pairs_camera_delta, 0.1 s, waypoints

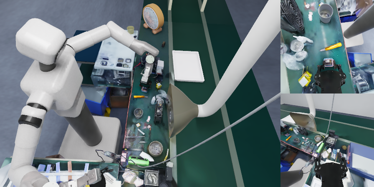R -125 380 741, 77 12 62, 31 78 -54, 70. L 35 -44 1322, -15 82 55, -97 -23 7, 37. Camera 1099, 0 -56 -83

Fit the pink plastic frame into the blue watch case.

L: position x=-2 y=+5 z=+4 rotation rx=-0.1 ry=+0.0 rz=+0.2 grip=-4
